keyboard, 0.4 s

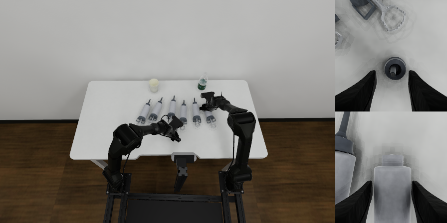R 268 1055 625, -7 95 31, 98 0 21, 49. L 40 1043 434, 26 94 21, 68 -3 -74, 42. Camera 1079, 0 87 50, 100 0 0

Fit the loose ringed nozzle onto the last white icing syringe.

R> a1 r33 s1 x18 L> x4
